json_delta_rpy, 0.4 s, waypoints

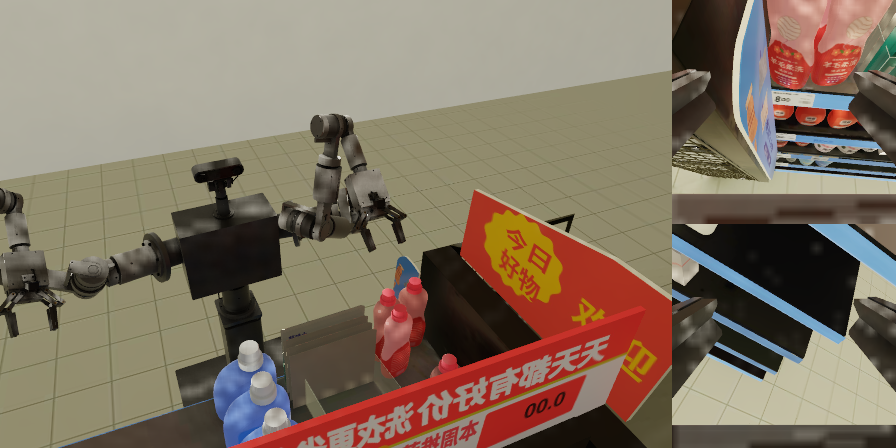R 389 -548 65, 78 -1 -62, 30 -87 40, 74. L 591 306 200, 76 1 -66, 4 -100 4, 74. Base. Camera 1474 -237 973, -75 34 -56, 41 91 0

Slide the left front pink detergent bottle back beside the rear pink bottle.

{"right": {"position": {"x": -0.1, "y": 0.1, "z": -0.1}}, "left": {"position": {"x": 85.6, "y": -6.1, "z": 49.2}, "rotation": {"roll": 2.4, "pitch": -4.1, "yaw": -4.3}}}
